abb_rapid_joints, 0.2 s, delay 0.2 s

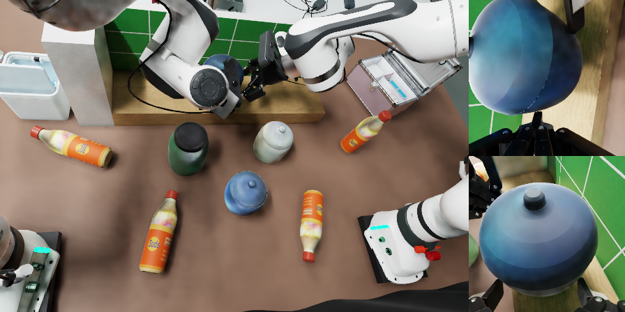R joints 8 29 41 -121 64 173 -100, 470 -31 147, 15 65 -75, 98 -22 0, 90. L joints -19 16 -32 -128 88 146 -42, 445 91 162, 66 -8 -75, -75 -18 -64, 0. Camera -121 199 815, 44 -25 -86, -10 -97 23
T_ROB_R: MoveAbsJ [7.7,28.7,40.5,-120.5,64.1,173.1,-99.7], vmax, fine, tool0;
T_ROB_R: g_MoveTo 90.0;
T_ROB_L: MoveAbsJ [-19.5,16.3,-31.5,-128.5,87.8,145.9,-42.3], vmax, fine, tool0;
T_ROB_L: g_MoveTo 0.4;

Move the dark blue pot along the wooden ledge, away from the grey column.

T_ROB_R: MoveAbsJ [-5.0,23.8,48.9,-127.7,76.9,171.7,-113.2], vmax, fine, tool0;
T_ROB_L: MoveAbsJ [-24.1,25.4,-32.9,-117.0,86.2,141.4,-37.1], vmax, fine, tool0;
T_ROB_L: g_MoveTo 0.1;
